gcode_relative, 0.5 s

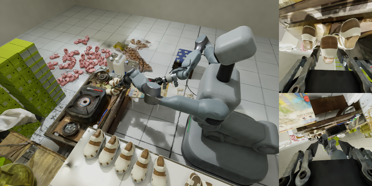R 468 -90 170, 84 40 -36, -28 90 33, 70. L 770 -58 80, 70 -7 -71, 10 100 0, 49. Camera 220 738 1093, 24 -59 -77, -93 -37 0

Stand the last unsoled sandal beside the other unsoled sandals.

T1 G91 G1 X0.0 Y0.0 Z0.0 A0.0 B0.0 C0.0 S70.3
T2 G91 G1 X2.9 Y-1.2 Z-28.5 A1.4 B-1.6 C-2.2 S5.9
